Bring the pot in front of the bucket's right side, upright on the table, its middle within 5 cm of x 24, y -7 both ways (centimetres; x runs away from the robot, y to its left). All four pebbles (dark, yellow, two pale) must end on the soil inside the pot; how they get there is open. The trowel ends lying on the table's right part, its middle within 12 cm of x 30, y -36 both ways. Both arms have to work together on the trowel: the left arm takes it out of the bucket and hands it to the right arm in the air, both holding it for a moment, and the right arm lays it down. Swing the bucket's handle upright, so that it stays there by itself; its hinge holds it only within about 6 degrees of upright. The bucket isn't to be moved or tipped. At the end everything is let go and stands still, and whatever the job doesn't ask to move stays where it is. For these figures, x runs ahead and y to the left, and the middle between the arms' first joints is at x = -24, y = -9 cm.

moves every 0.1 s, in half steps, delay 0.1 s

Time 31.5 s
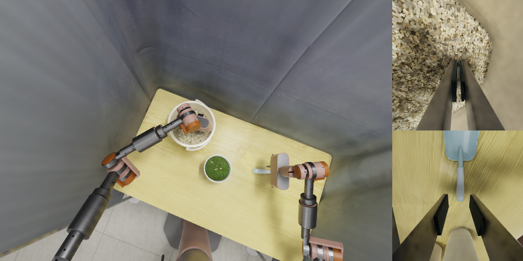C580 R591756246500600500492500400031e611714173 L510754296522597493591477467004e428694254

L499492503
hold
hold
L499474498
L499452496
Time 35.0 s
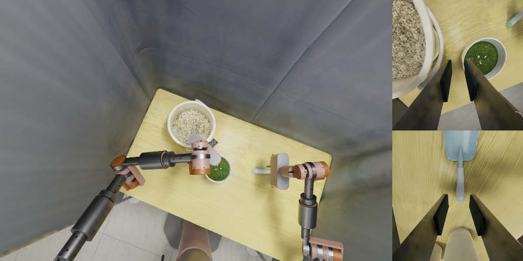C580 R591756246500600500492500400031e611714173 L515732269513599501565492425018e434694252

L424492589501574508500
L423504592501576508500
L423514592501576508500
L420526591501574508500e476478511
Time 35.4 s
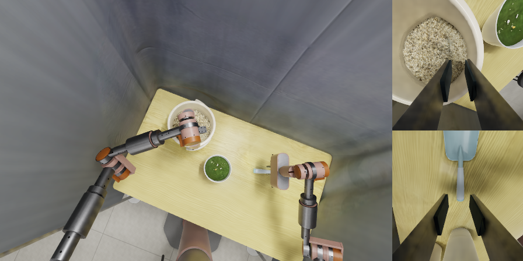C580 R591756246500600500492500400031e611714173 L500732287506600496510495401018e425685258

L422534590501572508500e485488505
L437544574500554506500
L449548559502538506500
L469544537501520504500
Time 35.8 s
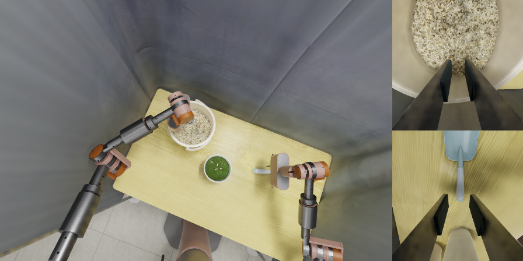C580 R591756246500600500492500400031e611714173 L486739303500600495462495407018e422682260

L482542519
L492524507e504522492
L497508503e504516494
hold
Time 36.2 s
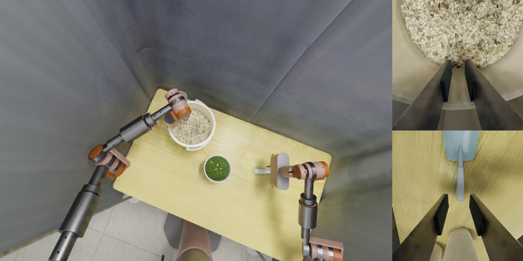C580 R591756246500600500492500400031e611714173 L482745308498600497458496409018e421683259

hold
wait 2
L496512501
L492524501
L494526500
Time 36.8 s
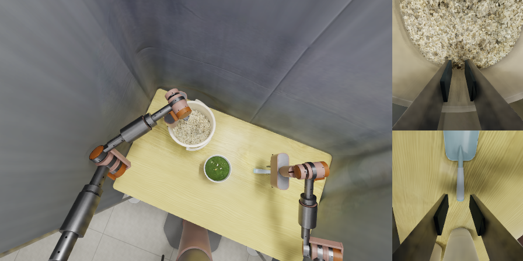C580 R591756246500600500492500400031e611714173 L482746308498600497458496409018e421684259

L496522499
L497518499
L499518498
L500514500500500500494
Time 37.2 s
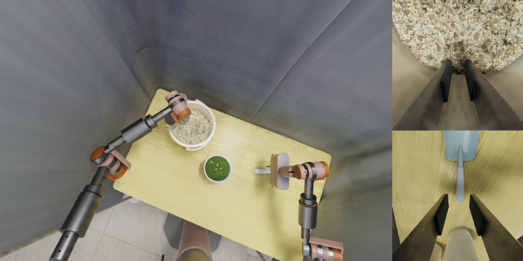C580 R591756246500600500492500400031e611714173 L482750308499600497458496409018e421686258

L498508501500500500494
L498504501500500500490
L500502500500500500492e504510494
L500502500e505510496
